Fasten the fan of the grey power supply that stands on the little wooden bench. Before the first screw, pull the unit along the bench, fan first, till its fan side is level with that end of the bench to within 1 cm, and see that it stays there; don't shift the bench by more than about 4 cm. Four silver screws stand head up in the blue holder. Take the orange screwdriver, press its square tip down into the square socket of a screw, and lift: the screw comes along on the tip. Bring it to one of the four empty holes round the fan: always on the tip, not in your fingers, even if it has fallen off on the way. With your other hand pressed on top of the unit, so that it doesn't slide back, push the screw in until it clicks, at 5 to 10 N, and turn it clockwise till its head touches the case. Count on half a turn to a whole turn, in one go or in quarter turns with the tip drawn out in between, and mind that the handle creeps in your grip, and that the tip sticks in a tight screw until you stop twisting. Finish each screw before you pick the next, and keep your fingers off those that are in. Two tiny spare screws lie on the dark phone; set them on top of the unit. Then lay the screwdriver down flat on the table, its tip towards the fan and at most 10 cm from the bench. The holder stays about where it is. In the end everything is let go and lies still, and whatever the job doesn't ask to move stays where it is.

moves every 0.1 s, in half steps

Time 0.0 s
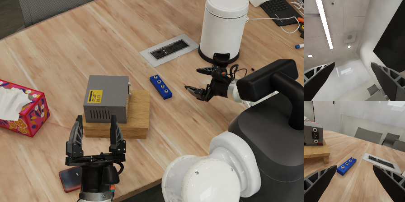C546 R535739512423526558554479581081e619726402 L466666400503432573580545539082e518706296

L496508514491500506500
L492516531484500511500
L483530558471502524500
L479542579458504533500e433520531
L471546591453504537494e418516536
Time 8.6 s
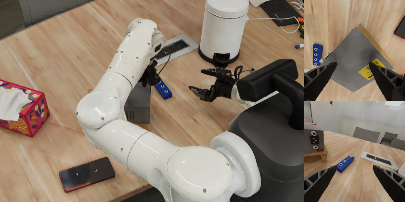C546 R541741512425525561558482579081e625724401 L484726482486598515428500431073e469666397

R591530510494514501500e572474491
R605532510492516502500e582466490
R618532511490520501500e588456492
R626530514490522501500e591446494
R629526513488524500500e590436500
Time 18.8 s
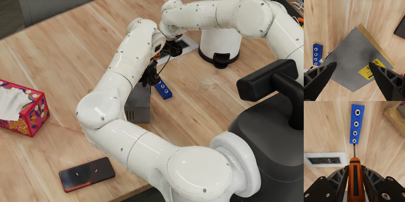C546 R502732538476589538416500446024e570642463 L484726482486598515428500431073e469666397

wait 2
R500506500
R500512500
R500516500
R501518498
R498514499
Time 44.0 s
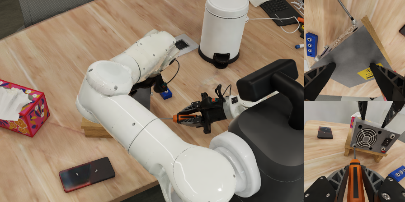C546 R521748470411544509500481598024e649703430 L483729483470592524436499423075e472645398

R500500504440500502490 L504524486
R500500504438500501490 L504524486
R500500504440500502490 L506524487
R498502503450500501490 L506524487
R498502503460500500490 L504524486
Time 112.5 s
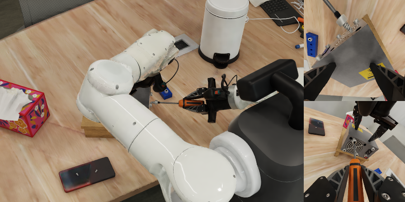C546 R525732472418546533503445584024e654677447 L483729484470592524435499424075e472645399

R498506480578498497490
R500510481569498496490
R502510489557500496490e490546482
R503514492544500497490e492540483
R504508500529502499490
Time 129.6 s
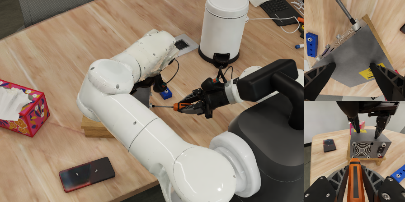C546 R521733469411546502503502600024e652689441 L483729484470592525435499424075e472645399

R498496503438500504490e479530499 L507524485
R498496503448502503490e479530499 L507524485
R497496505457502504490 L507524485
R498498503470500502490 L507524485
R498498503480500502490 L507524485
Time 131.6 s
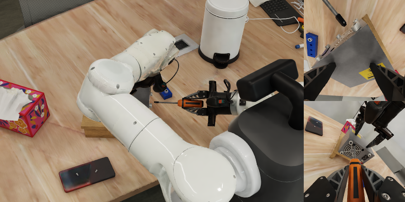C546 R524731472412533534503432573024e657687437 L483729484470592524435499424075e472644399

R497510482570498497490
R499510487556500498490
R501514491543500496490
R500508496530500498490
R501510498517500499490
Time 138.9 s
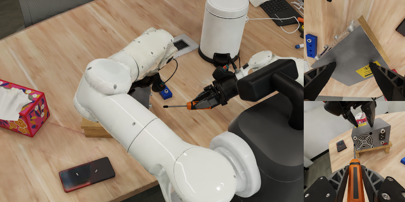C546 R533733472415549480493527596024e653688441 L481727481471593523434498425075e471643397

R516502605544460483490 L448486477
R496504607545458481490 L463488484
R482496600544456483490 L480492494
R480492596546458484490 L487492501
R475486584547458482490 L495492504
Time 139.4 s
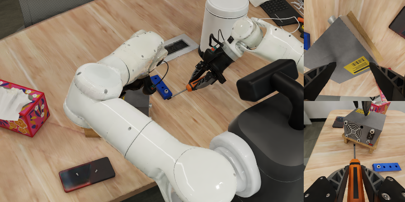C546 R533734496435572475456491589024e633687458 L475726478470593523435498424075e467642392

R475482574545456481490 L493492503
R471478564545454481490 L493492503
R471478557545456481490 L496496502
R468474546544456483490e439448533
R467474541545456481490e447444528
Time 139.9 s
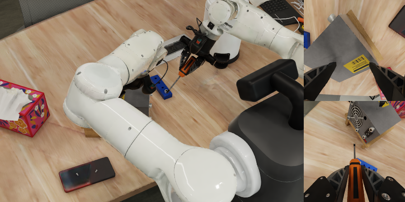C546 R527730511458590486421472554024e614678468 L475726478470592524435498424075e467641392

R469476537548456481490
R467476526547454482490
R468480520545454481490
R466480512545454481490e470458510
R466482505545454481490e481458507
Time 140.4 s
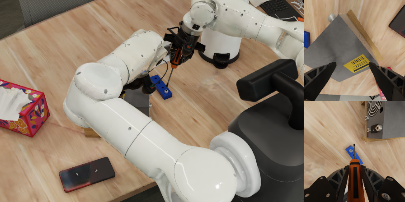C546 R519725517475596512404474505024e605669472 L475726478470592524435498424075e467641392

R472486506549454479490
R472498499546454479490
R474506493543454480490
R479524492536460485490
R485540490529468488490
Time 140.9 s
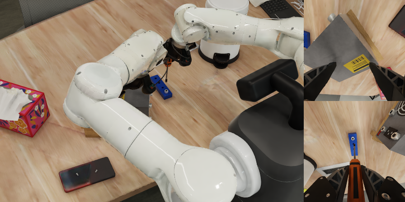C546 R513726518480589541408497461024e602666472 L475725478470592524435498424075e467641392

R495544492514484492490e500504500
R500538493502494497490e500502500
R501514503
R501504503
hold
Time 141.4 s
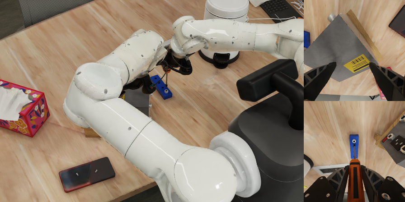C546 R513732517480588543410501456024e602667472 L475725478470592524435498424075e467641392

hold
R499510502
R500518504
R501522503
R500518500
R498514499
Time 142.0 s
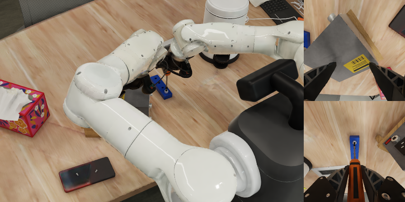C546 R513736518480588543410501456024e602668472 L475725478470592524435498424075e467641392

R498510499
R498508499
R500508500
R500510500
R499512502
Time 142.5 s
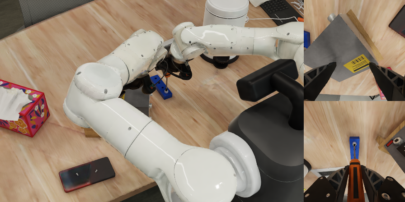C546 R513738518480588543410501456024e602669471 L475725478470592524435498424075e467641392

R499510502
R500510500
R500506500
hold
hold
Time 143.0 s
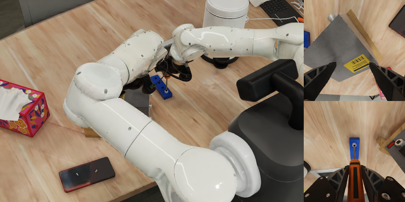C546 R513739517480588543410501456024e602670471 L475725478470592524435498424075e467641392

hold
hold
R499500502498500499490
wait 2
R500500500500500500514
R500500500498500499506
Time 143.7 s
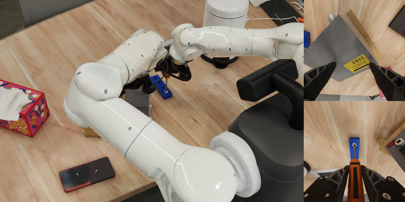C546 R513739518480588542410501457028e601670471 L475725478470592524435498424075e467641392

hold
hold
hold
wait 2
R497498505497500501500
R495500511496500500500
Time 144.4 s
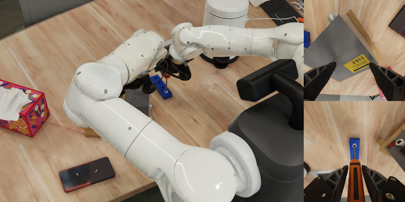C546 R513740518481589541410501456030e601670471 L475725478470592524435498424075e467641392

R496498510
R498498503
hold
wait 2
R496500502
hold
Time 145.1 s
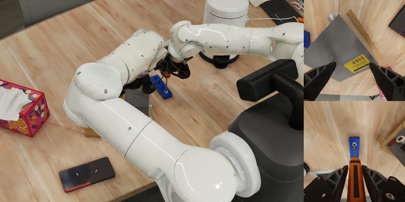C546 R512740519481590540410500457030e600670471 L475725478470592524435498424075e467641392

hold
R502500501500500500470
R502500501500500500470
R500500500500500500477
R500500500500500500477
R502500501500500500477
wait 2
R501498498
R501498498502500501490
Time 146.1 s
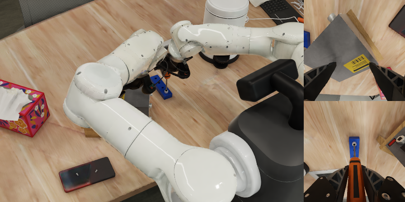C546 R512740519481590540410500456024e600670471 L475725478470592524435498424075e467641392

hold
hold
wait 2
R499502502
R498502503
hold
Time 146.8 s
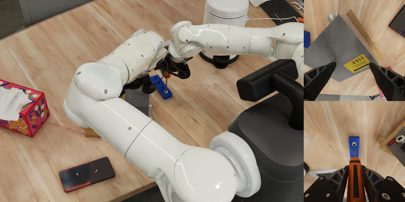C546 R512740519481589540410500456024e600670471 L475725478470592524435498424075e467641392

hold
R499500502
R499498502
R500496500
R500494500
R500490500
R500490500
R500490500
R500490500
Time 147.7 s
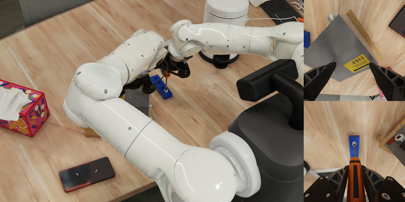C546 R512738519481589541410500456024e600669471 L475725478470592524435498424075e467641392

R500488500
R500488500
R500488500
R500488500
R500484500
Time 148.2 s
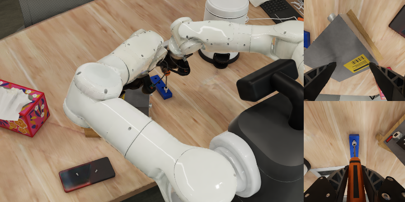C546 R512736520481589541410500456024e600668472 L475725478470592524435498424075e467641392

R501482498
R501478498
R501478498
R500486500
R500494500
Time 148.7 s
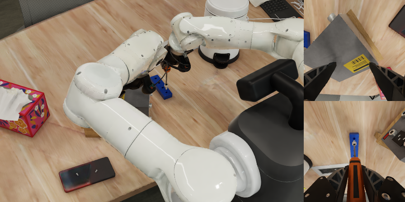C546 R512732520480589541410500456024e601666472 L475725478470592524435498424075e467641392

hold
hold
R501482498499500502490
R504466498498502503490
R519458493488514523490
R535460486479524541490
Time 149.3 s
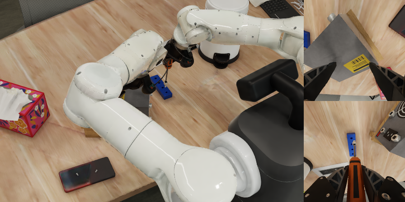C546 R514725518473589537408487463024e608665471 L475725478470592524435498424075e467641392

R548476483475530548490
R546492472471528550490
R546504468471528550490
R549508467471530550490
R545516460471530550490
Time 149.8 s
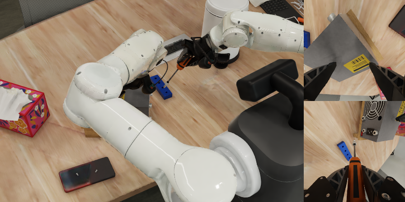C546 R525723512441576527421439498024e636668463 L475725478470592524435498424075e467641392

R544520457470530547490
R539526449470530547490 L512500507
R536528447470530547490 L525502513501500498500
R532536438468528546490 L540506518
R528538437468528546490 L548508521500498496500
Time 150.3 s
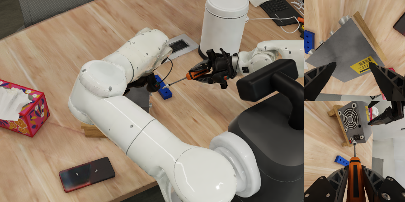C546 R533727500418549530462414535024e654667451 L480726481471592525435500424075e469642395

R517540432468528546490 L535512512
R506542430469530545490 L514518504
R483536437475522536490 L503516499
R463530446480516528490e482562498 L501512498
R463514472489508514490e484552499 L500510500
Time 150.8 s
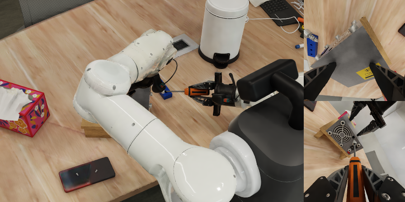C546 R530733487412527540500418557024e654674448 L483729482472593524436500424075e471644397

R471510489493502503490 L500510500
R485498505 L503506499
R494498501 L503504499
L501504498
L501504498
L501504498
L501504498
L501504498
L501504498
L501504498
L501504498
L501504498
L501504498
L501504498
R497500501 L503510495
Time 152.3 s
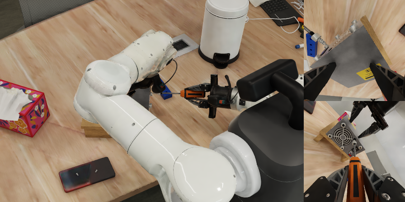C546 R527734487412527540501418558024e652677449 L483729483471593525436500423075e471644397

R492500502 L503516492497500498500
R487500501 L505520489
R484500499 L507526485494502498500
R486500500 L507526485494502498500
R486498500 L507524485494502498500
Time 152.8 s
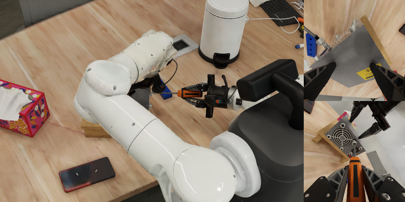C546 R524734487412527540501418558024e651679449 L482729483471592525435500424075e471644397

R487498499 L505524484
R488496497 L505524484
R488498497 L507524485
R487498499 L507524485
R489498498 L505524484
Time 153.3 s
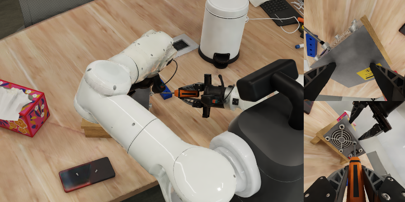C546 R522733487413527540501418558024e650681450 L483729483471592525435500424075e471644397

R491498499 L505524484
R494498498 L507524485
R495498497 L507524485
R498500499 L505524484
R501502498 L505524484
L507524485
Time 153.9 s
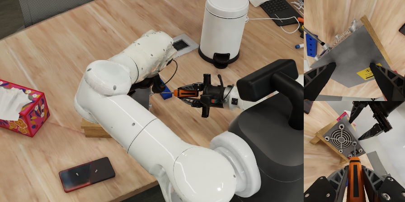C546 R521734487413527540501418558024e649681450 L483729483471592525435500424075e471644397

L507524485
L505524484
L505524484
L507524485
L507524485
L505524484
L505524484
L507524485
L507524485
L505524484
L505524484
L507524485
L507524485
L505524484
R500500500490500501490 L505524484
R500500500483500501490 L507524485
R500500500467500500490 L507524485
R498500499451500502490 L505524484
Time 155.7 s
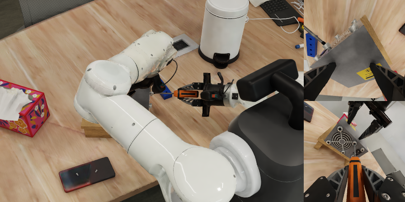C546 R521734486412534534502432573024e650680450 L483729483471592525435500424075e471644397

R498498499444500502490 L505524484
R500498500441500500490 L507524485
R500498500441500500490 L507524485
R500498500440500502490 L505524484
R500498500440500502490 L505524484
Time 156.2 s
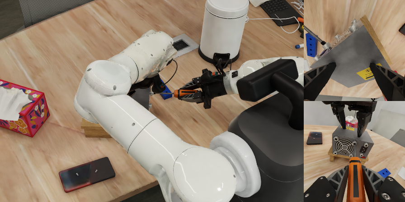C546 R522735485411545511503483598024e649678452 L483729483471592525435500424075e471644397

R500498500440500502490 L507524485
R497498501442500501490 L507524485
R497498501442500501490 L505524484
R497498501451500502490e481526504 L505524484
R499498502461500501490e483526501 L507524485
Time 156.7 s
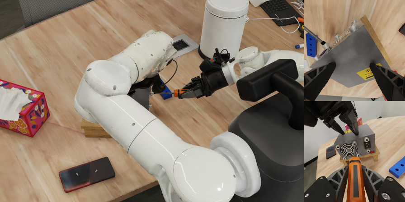C546 R521734484411544487502532595024e645681454 L483729483471592525435500424075e471644397

R499498502471500501490 L507524485
R499498502483500501490 L505524484
R499500502502500501490 L505524484
R500500500519500500490 L507524485
R504498498514500500490 L507524485
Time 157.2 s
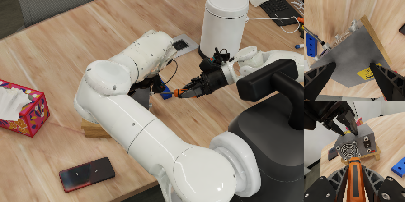C546 R521734484411543486502535594024e644683453 L483729483471592525435500424075e471644397

R508498498 L505524484
R517498499 L505524484
R523498498 L507524485
R514498500509500501490 L507524485
R503498499519500500490 L505524484
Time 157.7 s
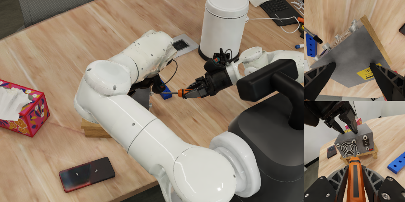C546 R525735485411544489502529596024e648680452 L483729483471592525435500424075e471644397

R500498500542500498490 L504518490497500498500
R500498500560500498490 L502512494
R500496493575498498490 L499506497498500499500
R501498491585498497490 L498500499501500498500
R499498490589498497490
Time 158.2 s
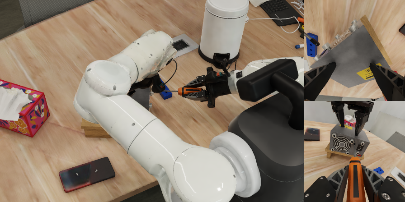C546 R525734487412542521503461592024e652677449 L482729483472593525435500424075e471644397

R498500489588498496490
R498500489579498498490
R496502491572498498490
R499504494557500496490
R500506496544502497490e496532488
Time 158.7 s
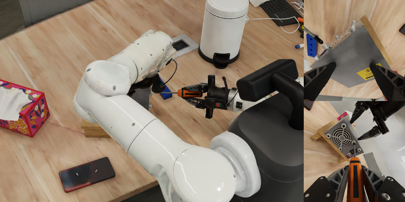C546 R525733486412522543501412547024e651681448 L482729483472593525435501424075e471644397

R500504500532500499490e498526489
R503506502517502499490
R503500507508502498490
hold
hold
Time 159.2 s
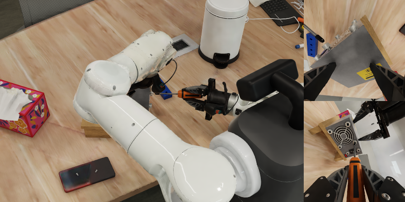C546 R525733486412517545500407536024e651684447 L482729483472593525435501424075e471644397

hold
hold
R500498504 L500510496
R500496504 L503516492498500499500
R498496503 L506520487494502498500
R495496504 L506526483492502497500
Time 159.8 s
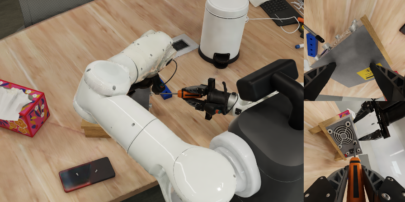C546 R525733486412518545500407536024e651684447 L482729483472593525435501424075e471644397

R493496503 L505526484494500498500
R492498502 L504524486
R492498502 L505524484
R491498504 L505524484
R493498503 L505524484
